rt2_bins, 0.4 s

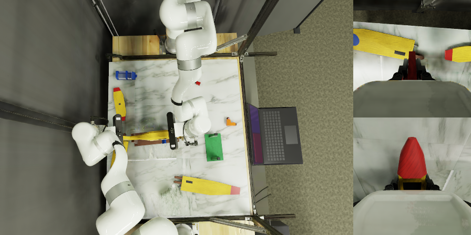R -20 11 98, 26 2 -97, -7 100 0, 44. L 348 35 181, 1 0 -100, 7 -100 0, 12. Camera 16 134 1284, -1 -17 -98, -100 3 0

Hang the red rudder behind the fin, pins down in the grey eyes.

0 128 128 128 128 128 128 255 126 128 125 128 128 128 255
